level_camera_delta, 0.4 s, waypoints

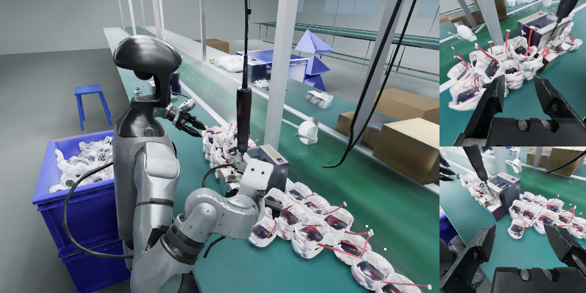R 86 380 432, 35 48 80, 90 5 -43, 80. L -69 416 840, 86 48 -19, -25 8 -96, 47. Camera 583, 0 50 87, 100 0 0

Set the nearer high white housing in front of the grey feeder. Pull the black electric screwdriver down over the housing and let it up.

R500489527506487498500 L518497491506511507493
